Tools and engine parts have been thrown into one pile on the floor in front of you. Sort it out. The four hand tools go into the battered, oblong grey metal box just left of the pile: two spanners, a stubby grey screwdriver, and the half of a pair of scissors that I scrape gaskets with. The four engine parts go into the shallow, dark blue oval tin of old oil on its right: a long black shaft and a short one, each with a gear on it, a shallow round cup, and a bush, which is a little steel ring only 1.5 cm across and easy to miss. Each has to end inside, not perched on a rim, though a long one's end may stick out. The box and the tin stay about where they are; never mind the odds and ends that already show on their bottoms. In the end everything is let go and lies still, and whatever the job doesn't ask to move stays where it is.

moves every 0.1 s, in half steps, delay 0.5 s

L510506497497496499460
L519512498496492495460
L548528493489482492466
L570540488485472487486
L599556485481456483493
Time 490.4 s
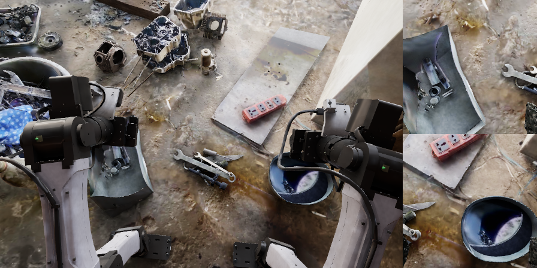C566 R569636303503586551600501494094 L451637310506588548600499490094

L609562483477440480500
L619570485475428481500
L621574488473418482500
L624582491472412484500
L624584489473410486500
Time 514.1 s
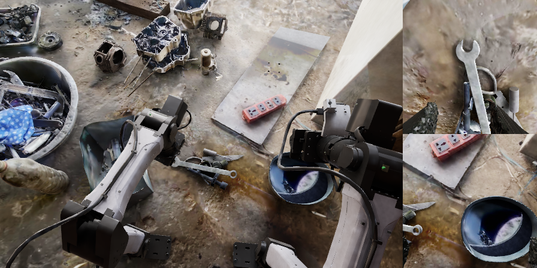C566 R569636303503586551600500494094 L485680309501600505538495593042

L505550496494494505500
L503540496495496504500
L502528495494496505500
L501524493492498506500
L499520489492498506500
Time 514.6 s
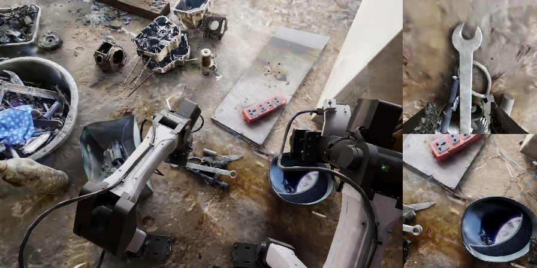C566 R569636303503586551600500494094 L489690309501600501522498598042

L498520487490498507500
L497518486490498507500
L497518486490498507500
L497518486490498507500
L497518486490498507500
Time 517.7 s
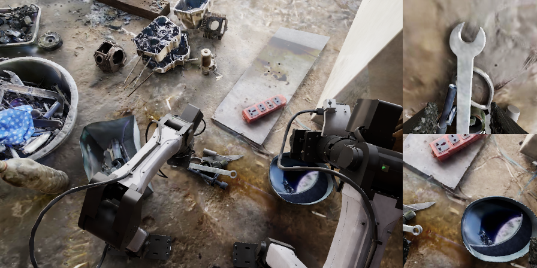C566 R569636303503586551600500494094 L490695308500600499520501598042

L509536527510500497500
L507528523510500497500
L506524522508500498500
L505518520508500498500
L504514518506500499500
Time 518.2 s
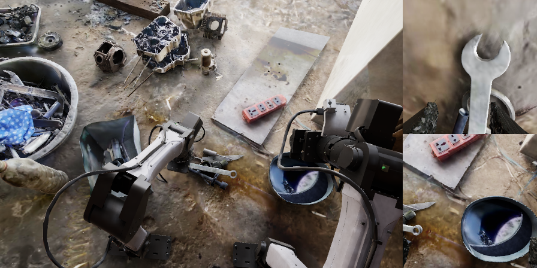C566 R569636303503586551600500494094 L489706306498600495520505598042

L503510516506500499500
L503508514
L502506513
L502506513
L502504513
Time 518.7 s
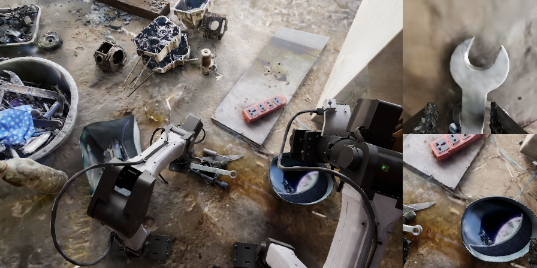C566 R569636303503586551600500494094 L489710307499600497520504598042

L502504513
L502504513
L502504513
L502504513
L502504513
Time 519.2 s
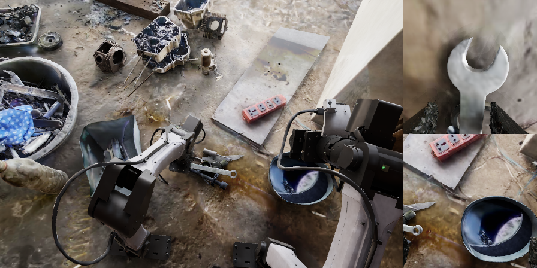C566 R569636303503586551600500494094 L490710307499600497520503598042

L502504513
L502504513
L502504513
L501504511
L500502509
L498502505
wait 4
L498500501500500500460
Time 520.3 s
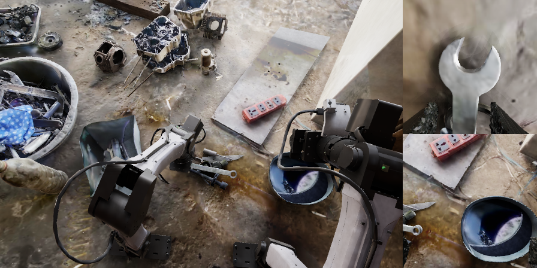C566 R569636303503586551600500494094 L490711309499600499520501598042

L498500501500500500460
L499500498498500501481
L499500498498500501484
L499500498498500501484
L499500498498500501484
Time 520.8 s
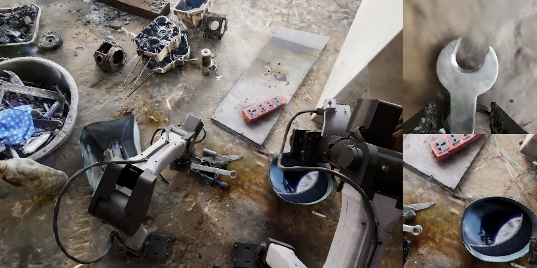C566 R569636303503586551600500494094 L490711309499600500520500598020

L499488498
L499474498
L499438498
L499402498
L501360502
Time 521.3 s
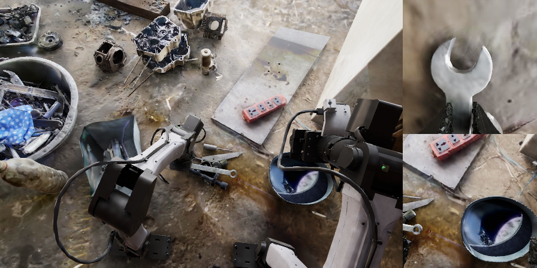C566 R569636303503586551600500494094 L490711309499600500520500598017

L501330497
L485332492503506496490
L467350483499510498490
R492510497496494497462 L437386480496520502490
R484518494495490494462 L415410486497526504490
R460546486485474487479 L382432499503540505490
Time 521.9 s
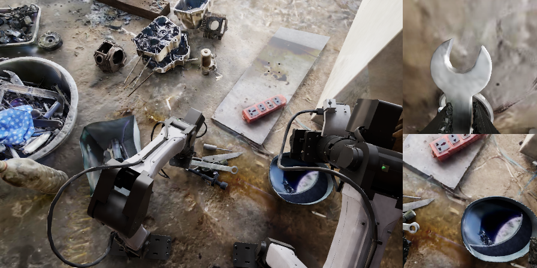C566 R569636303503586551600500494094 L490698312498600500520500598017

R439566480479460479500 L363442511507554505490
R419586470474440470500 L346450521512566507490
R408598467472428465500 L340458527513576509490
R405608464470420466500 L341464530514582511490
R404612467468418467500 L345466537516584510490
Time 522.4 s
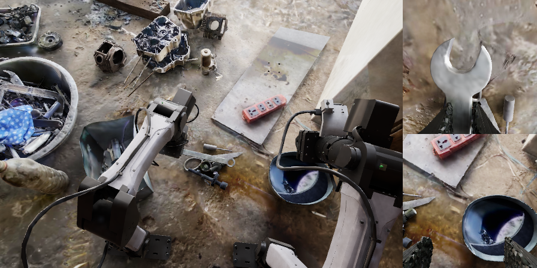C566 R567640303501588547600500498056 L480682314497600500528501596017

R405614468469416473500 L358466547519580511490
R402620472468414475500 L371468554520576513490
R412618474470420484500 L396480552517566512490
R418612477472424489500 L416490547516558510490
R441598484479444494500 L443502539515544508490
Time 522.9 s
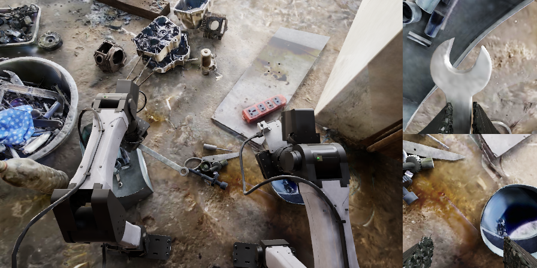C566 R545661294497597525588491547056 L446679317494600503557502582017

R455590490486456498500 L462510536516532506490
R473574491492472502500 L480510532515522504490
R480562492493482503500 L491514522512514501490
R486542494495488504500 L493506517509508500490
R488532493495492503500 L494496516511504499490
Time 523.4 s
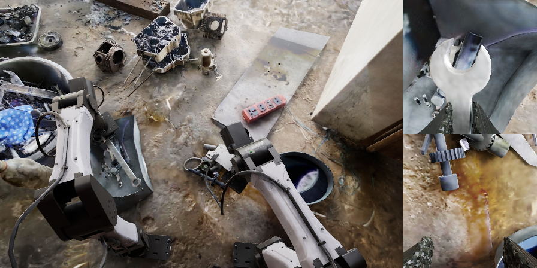C566 R528684288501600504553496585056 L425681320491599507581503559017

R490522489495494503500 L494490516511504499490
R491516486492494502500 L495488513510502497490
R494514483492494502500 L496488511508502498490
R495512480491494500500 L496488511508502498490
R497512479489496501500 L496488511508502498490
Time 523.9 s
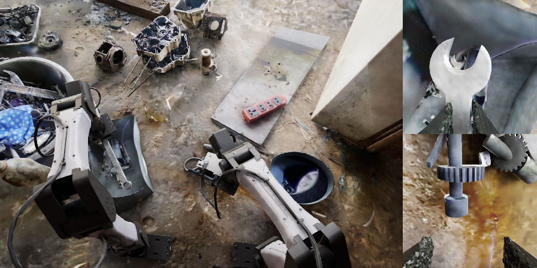C566 R526695289501600503544497590056 L423685323490599511585503552017

R497510479489496501500 L496488511508502498490
R497510479489496501500 L496488511508502498490
R497510479489496501500 L496488511508502498490
R497510479491496500500 L496488511508502498490
R497510479491496500500 L496488511508502498490
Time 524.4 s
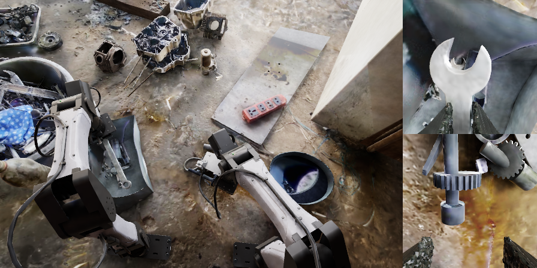C566 R525695290501600504544496590056 L423685323490599511585503552017

R499510480491496500500 L496488511508502498490
R498508483491496500500 L498488510508502498490
R499508485491496500500 L500490509506502499490
R499508485493496499500 L502490508
R501508484493496499500 L503490505
R501506484493498499500 L503490505
R499506485493498499500 L503490505
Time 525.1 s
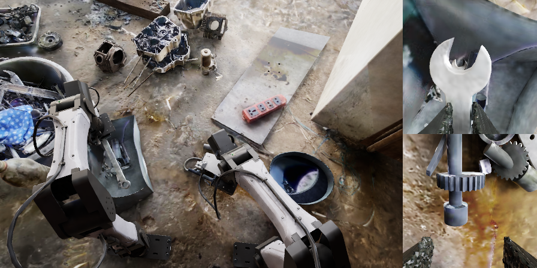C566 R525696289500600503543497590056 L422685323490599512586503552017

R500506487493498499500 L503490505
R500506487493498499500 L503490505
R499506485493498499500 L503490505
R499506485493498499500 L502490504
R499506485493498499500 L500490504
R499506485493498499500 L499490503
R499506485493498499500 L499490503
R502506486493498499500 L499490503
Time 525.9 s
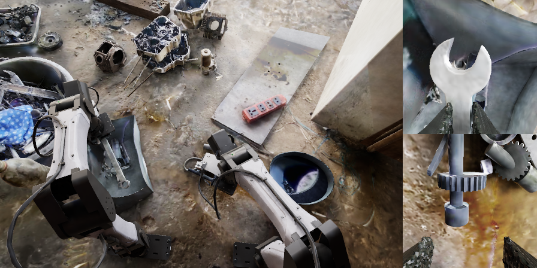C566 R525696289500600503543497590056 L422684323490599513586502551017

R503506488493498499500 L499490503
R504504489 L499490503
R505502491 L499490503
R505500491 L499492503
R505500491 L499492503
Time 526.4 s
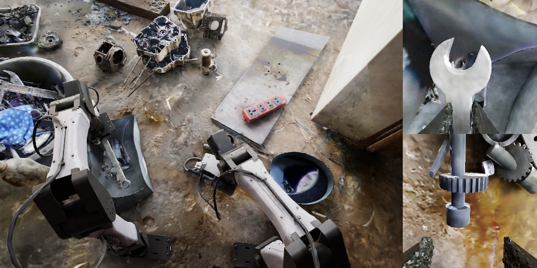C566 R524696288500600502543498590056 L423684324491599513586501551017

R505500491 L499492503
R505500491 L499492503
R505500491 L499492503
R505500491 L499492503
R505500493 L499492503
R505500496 L499496503
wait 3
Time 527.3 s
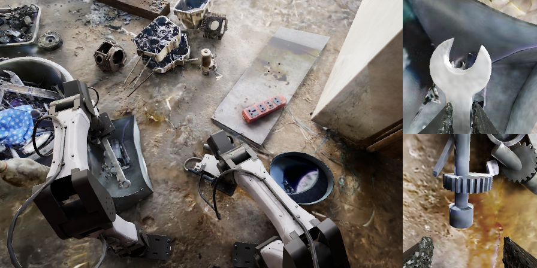C566 R524696288500600501542499591056 L423684324490599514586501551017

hold
R502510499500502500506 L501510502500504500490
R501520497500502500506 L504522503500508500490
R500542496500504500500 L507552501498514501490
R496556502503506501500 L513584496496520502490
R489558510508506503500 L515600490494516501490
R485550519512506506500 L511596495496512500490
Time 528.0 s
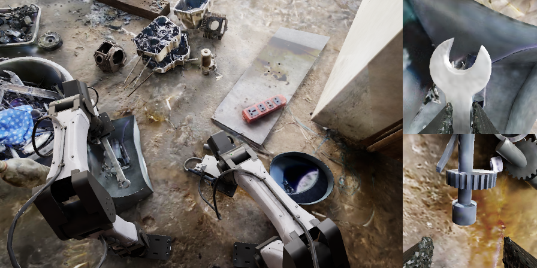C566 R525697287500600499542500591057 L423684324490598514586501551017

R481538525514506506500 L504576503498508501490
R482532527512506507500 L504572505
R483526524512506506500 L505566497495504498490
R484522521512504506500 L507564492492502497490
R485514520509504505500 L509556487489502496490
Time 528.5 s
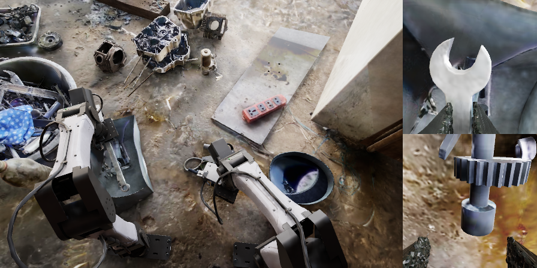C566 R527706282503600494542504591061 L423694323490598516589502545017

R487510520509504505500 L511548486489502496490
R488506517509504505500 L510546484487502495490
R488502517509504505500 L511548481487502495490
R489502514508504503460 L511546481487502495514
R489500514508504503460 L513546480487502495514
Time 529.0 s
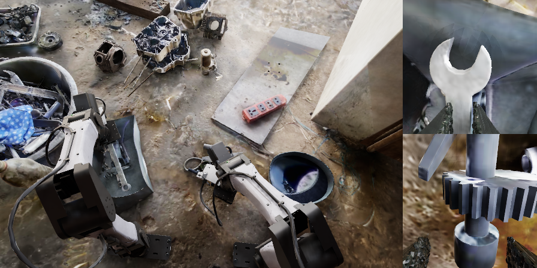C566 R526711283502600496542503591061 L422698325489597520590501544017

R489500514508504503460 L513546480487502495512
R489500514506504504469 L513546480487502495500
R489500514506504504469 L513546480487502495500
R489500514506504504469 L513546480487502495500
R489488514506504504490 L511530481487502495500
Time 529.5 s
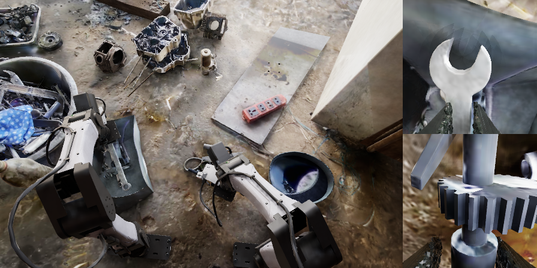C566 R526712284502600497542502591031 L422698326488597521590501544029

R488476512506504504490 L507506488489502496500
R489442510506504504490 L506456495
R488406508506504504490 L505416496
R493372508509504505490 L512386497497500499500
R496350511512502507490 L523372489496498497500
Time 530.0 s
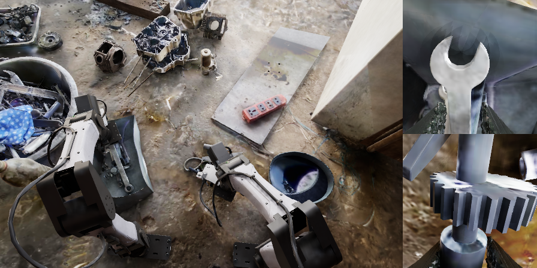C566 R526712284502600497542502591031 L423702324490598517590502543030

R519364506512502506490 L548386475494492496500
R542386500 L565400469492484493500
R578418500502498499490 L593432462491474491500
R601436507502494499490 L611452462488464490500
R626450517505488502490 L636468461488454490511
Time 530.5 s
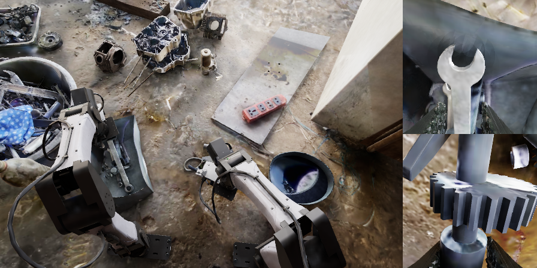C566 R525700285502600497543502590031 L422691327490598518591502542030

R643458524510482502490 L651476463490444489511
R654464530512478503490 L655480463491436491506
R658466532514472502490 L653482462491432491500
R659468534513468500490 L647484464490428494500
R660472536511466499490 L648486471488426494500
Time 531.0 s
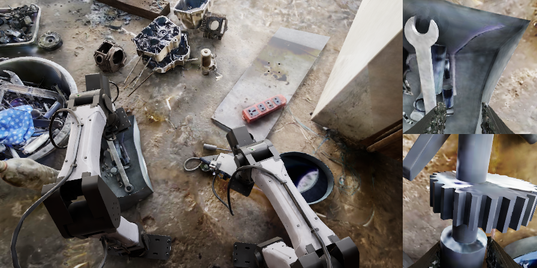C566 R540688285501600494547505588031 L442681327494599514587498549035

R655480536508466498490 L645494474487426495500
R654480534509468496490 L643504470483426497500
R636480534509470496490 L625506468481432498500
R624478531508474494490 L610504471482436500500
R597490526508478494490 L580514472483446502500
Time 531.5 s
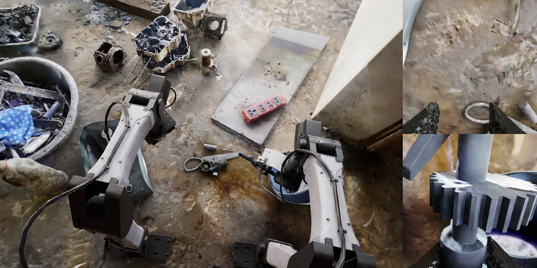C566 R574686289498600496545505589031 L478679324499599510570494571040

R576502519506482495490 L559526471484454503500
R550518511506486495490 L531546472485464505500
R537526513506490495490 L516558479489474505500
R527520514507492492490 L505558487494482505500
R518518509506494495490 L497560490494488505500
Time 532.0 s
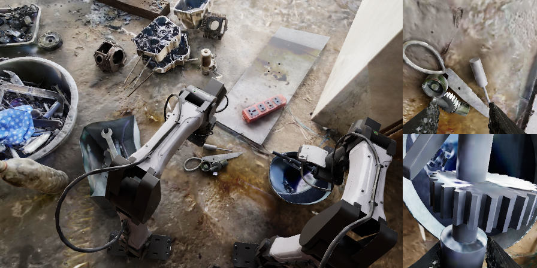C566 R600686294497600497536504593031 L509682323502600505544494590040

R513510505505496496490 L498546496495492504500
R513500505505498496490 L498534496497494504500
R512496506 L497520495497494504500
R511496504 L494514492495494504500
R510496502 L493510490495496504500
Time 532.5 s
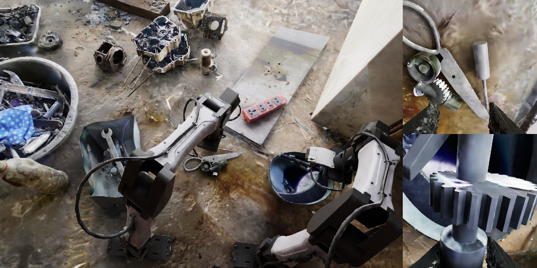C566 R606692295498600497531503595031 L513691321500600500532500595040

R509496500 L492510488495496504500
R509496500 L492510488494496505500
R509496500 L491508486494496505500
R509494500 L492506488494496505500
R509494500 L492506488494496505500
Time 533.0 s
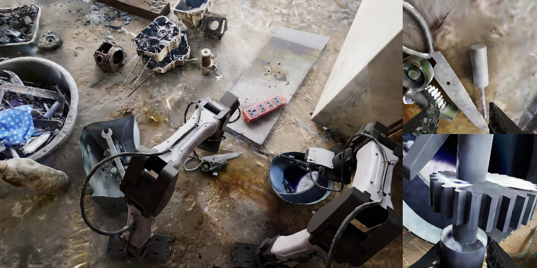C566 R606693295499600498530502595031 L514694322501600501531498595040

R509496500 L490506489495496507500
R509494500 L490506489495496507500
R509494500 L490506489495496507500
R509494500 L492506488494496505500
R509494500 L492506488494496505500
R511506499 L492516493494494505500
R512516501 L493524499494492505500
R512542501 L494546514495486504500
R512562503 L494562529495482504500
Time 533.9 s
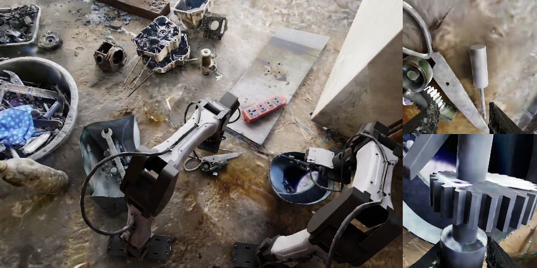C566 R606693295499600498530502595031 L514695322501600501531498595040

R512568506 L494566529497482504500
R513562509 L493562526499484503500
R512544512506500495490 L491546522503486501500
R512534512506500495490 L490538512501490502500
R512522510505500496490 L487536506499492503500
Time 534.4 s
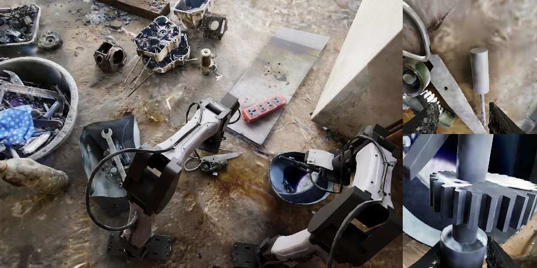C566 R607698294498600498530503595031 L515700323500600499528500596040

R509516509 L486534503497494504500
R507508505 L485528501497494504500
R504504505 L483522502497494504500
R503502501502500499514 L482516500497494504500
R503502501502500499512 L484514499497494504500
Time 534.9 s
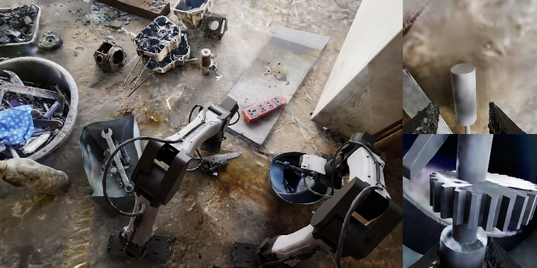C566 R607708294499600498530503595031 L516709326501600500523500597040

R502502499500500500511 L483512497495494504500
L483510497495494504500
L483510497495494504500
L482510495495494504500
L482510495495494504500
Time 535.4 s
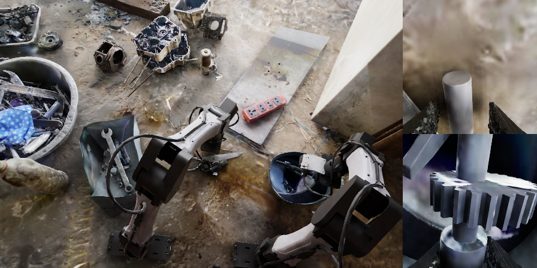C566 R608709295499600499530501595042 L516712326501600501523499597040

L482510495495494504500
L482510495495494504500
L482510495495494504500
L485508496495496504500
L488506497495496504500
L488506497495496504500
L488506497495496504500
L488504497
L488504497
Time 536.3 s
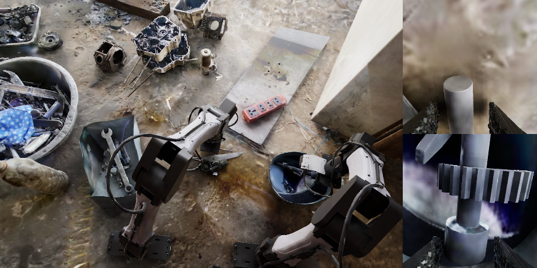C566 R608709295499600499530501595042 L515712326501600501522499598040

L489504496
L489504496
L489504496
L489504496
L488504497
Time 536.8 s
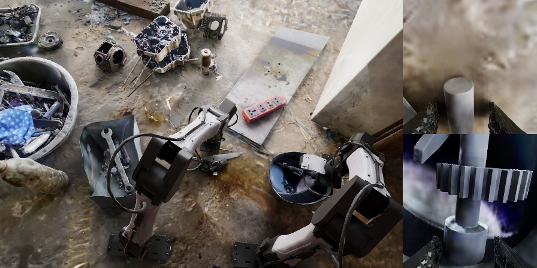C566 R609709295500600499530501595042 L515712326501600500522500598040

L489504496
L489504496
L489504496
L489504496
L489504496497500504460
L489504496497500504460
L492498497497500504484
L492498497498500505485
L492498497498500505485
L492498497498500505485
R500488500 L492486497
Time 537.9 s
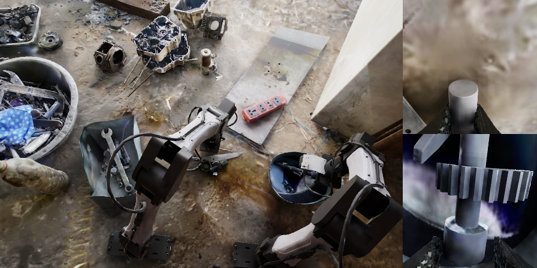C566 R608709295499600499530501595042 L515712326501600500520500598016

R498476501 L492474497
R500442500 L492440497
R500406500 L495406498
R493378503502498499500 L498366501
R480362501501496497500 L496338497
R453374494500490500500 L482332491504506500490
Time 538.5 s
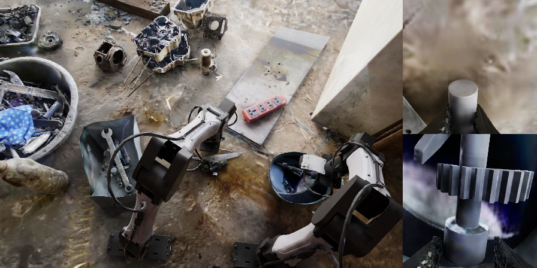C566 R608709295499600499530501595042 L514712326500600498520502598016

R434392492498484501500 L469340482503510501490
R396424497496474502500 L440368472499518503490
R375444503496468502500 L424386472501526502490
R351460508497462499500 L395410471503540501490
R335476504497460499500 L377424471504554498490
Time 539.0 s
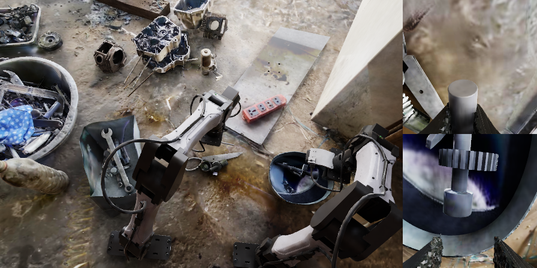C566 R609694297500600500529499596042 L516694329500600499520501598017

R330484502497460499500 L351444468504568498490
R334486505499462498500 L341458470505578497490
R338486510502464499500 L338466474507586497490
R341486511504464498500 L345468482511590495490
R348486512504466498500 L351468490513594496490
